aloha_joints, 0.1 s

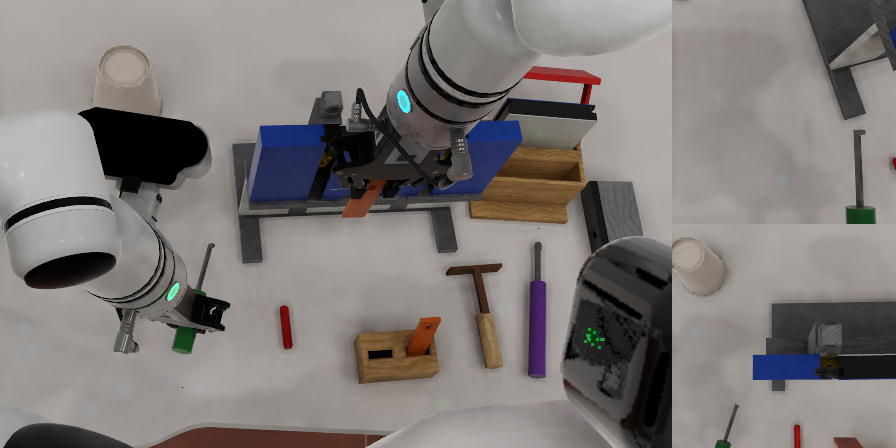R joints 103 93 44 78 91 -88 -93, 285 37 259, 10 1 -99, 4 -100 -1, 19. L joints -38 -67 156 115 -54 -46 -62, 232 174 90, 11 -23 -97, -27 -94 19, 16. Camera -2 201 860, 38 -20 -90, -8 -98 18
[-0.664, -1.166, 2.724, 2.003, -0.940, -0.810, -1.078, 0.26, 1.805, 1.627, 0.774, 1.364, 1.588, -1.537, -1.625, 0.30]

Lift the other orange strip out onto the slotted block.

[-0.668, -1.212, 2.755, 1.972, -0.879, -0.851, -1.083, 0.00, 1.748, 1.643, 0.740, 1.440, 1.560, -1.502, -1.585, 0.00]
